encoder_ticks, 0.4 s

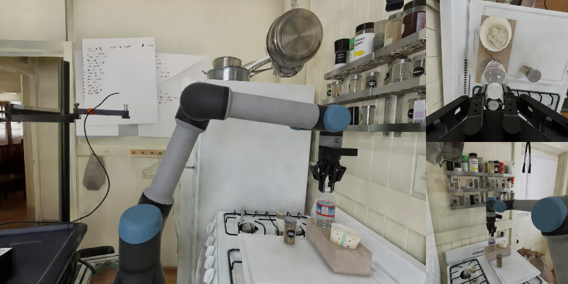R joints -187 -69 74 -95 -90 88, 655 50 287, 0 0 -100, -100 9 0, 25. Camera 71 -606 495, 21 97 -8, 98 -21 5
-84,1261,2889,966,1024,3046,25

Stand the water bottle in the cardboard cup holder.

-84,1265,2901,957,1024,3046,43
